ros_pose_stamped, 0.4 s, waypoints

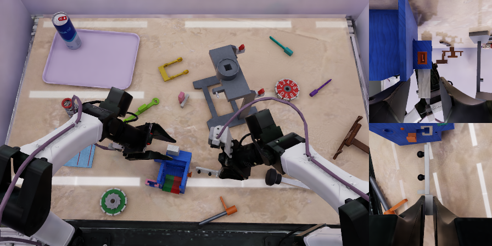R 199 -93 48, -7 74 -67, 93 -18 -31, 10. L 248 56 90, -14 -70 -70, 98 -19 -1, 42. Camera 1 -10 907, 37 3 -93, 2 -100 -2
right_pose: {position: {x: 0.1985, y: -0.0930, z: 0.0478}, orientation: {x: -0.742, y: -0.532, z: -0.204, w: 0.353}}
right_gripper: {position: 0.0098}
left_pose: {position: {x: 0.2484, y: 0.0563, z: 0.0904}, orientation: {x: 0.710, y: 0.590, z: -0.299, w: 0.243}}
left_gripper: {position: 0.0418}

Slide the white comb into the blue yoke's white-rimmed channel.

right_pose: {position: {x: 0.1984, y: -0.0929, z: 0.0480}, orientation: {x: -0.742, y: -0.532, z: -0.204, w: 0.353}}
right_gripper: {position: 0.0000}
left_pose: {position: {x: 0.2491, y: 0.0568, z: 0.0887}, orientation: {x: 0.712, y: 0.591, z: -0.293, w: 0.241}}
left_gripper: {position: 0.0000}
